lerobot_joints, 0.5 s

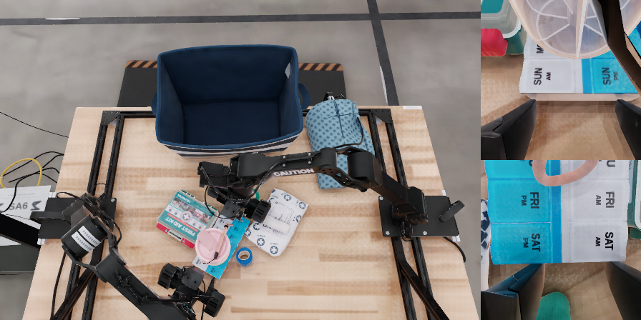R joints -5 135 111 -56 -11 -66, 16 34 34, -17 17 -97, 48 88 6, 44. L joints -44 129 88 -64 -40 -111, -168 126 26, 61 -30 -73, -47 -88 -4, 58. Camera -286 7 1015, 43 1 -90, 0 -100 -1
{"right_j1.pos": -5.0, "right_j2.pos": 135.3, "right_j3.pos": 110.9, "right_j4.pos": -56.3, "right_j5.pos": -10.7, "right_j6.pos": -66.4, "right_grip.pos": 55, "left_j1.pos": -44.3, "left_j2.pos": 129.3, "left_j3.pos": 87.7, "left_j4.pos": -63.9, "left_j5.pos": -40.3, "left_j6.pos": -110.6, "left_grip.pos": 73}

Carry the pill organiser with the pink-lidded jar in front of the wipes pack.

{"right_j1.pos": -4.1, "right_j2.pos": 134.6, "right_j3.pos": 113.2, "right_j4.pos": -58.1, "right_j5.pos": -11.9, "right_j6.pos": -66.3, "right_grip.pos": 55, "left_j1.pos": -43.6, "left_j2.pos": 128.4, "left_j3.pos": 89.1, "left_j4.pos": -67.0, "left_j5.pos": -41.4, "left_j6.pos": -111.2, "left_grip.pos": 73}
